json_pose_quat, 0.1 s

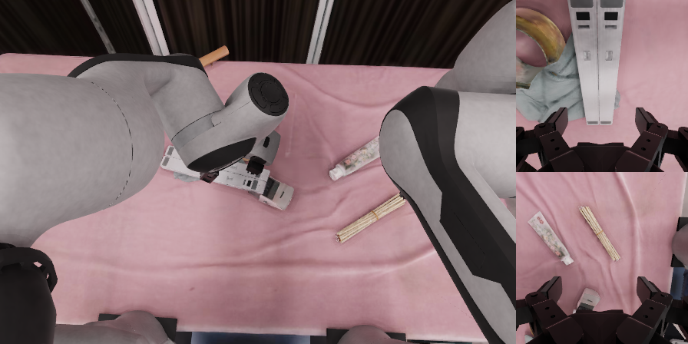R 326 -239 299, -3 0 -100, -100 -1 3, 85. L 401 114 117, 8 36 -93, -97 24 1, 78. Camera 90 1 853, 36 1 -93, 6 -100 1
{"right": {"position": [0.326, -0.239, 0.299], "rotation": [0.009, 0.712, -0.702, -0.012], "gripper": 0.085}, "left": {"position": [0.401, 0.114, 0.117], "rotation": [0.144, -0.606, 0.773, 0.120], "gripper": 0.078}}

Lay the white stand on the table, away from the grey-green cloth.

{"left": {"position": [0.406, 0.110, 0.112], "rotation": [0.158, -0.602, 0.773, 0.125]}}
